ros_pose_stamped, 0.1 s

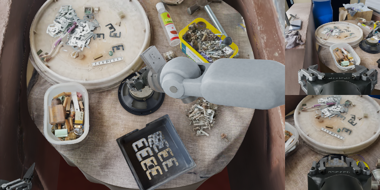R 557 14 77, 46 34 -82, 60 -80 0, 54. L 304 335 195, 79 -23 -57, -29 -96 -1, 102. Camera 98 35 1024, 38 -4 -92, -10 -99 0
right_pose: {position: {x: 0.5566, y: 0.0140, z: 0.0771}, orientation: {x: -0.906, y: -0.300, z: -0.283, w: 0.095}}
right_gripper: {position: 0.0543}
left_pose: {position: {x: 0.3041, y: 0.3346, z: 0.1946}, orientation: {x: 0.877, y: -0.131, z: 0.458, w: 0.065}}
left_gripper: {position: 0.1018}

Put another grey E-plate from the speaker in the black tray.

right_pose: {position: {x: 0.5604, y: 0.0168, z: 0.0694}, orientation: {x: -0.906, y: -0.299, z: -0.283, w: 0.096}}
right_gripper: {position: 0.0545}
